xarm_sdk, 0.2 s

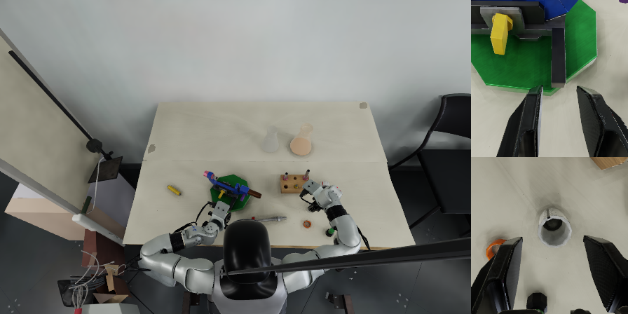R 281 -290 58, 15 11 -98, 61 -79 0, 49. L 266 73 54, 67 -37 -64, -47 -88 1, 27. Camera -96 17 1053, 53 1 -85, -3 -100 -3
right.set_servo_cartesian([280.8, -289.9, 58.3, 179.8, -10.8, 37.9])
right.set_gripper_position(502)
left.set_servo_cartesian([265.5, 72.6, 54.3, 178.9, -50.1, -27.5])
left.set_gripper_position(275)

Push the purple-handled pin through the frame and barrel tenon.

right.set_servo_cartesian([280.8, -289.9, 58.3, 179.7, -10.7, 37.8])
right.set_gripper_position(508)
left.set_servo_cartesian([276.6, 67.0, 45.7, 178.8, -50.2, -27.9])
left.set_gripper_position(291)
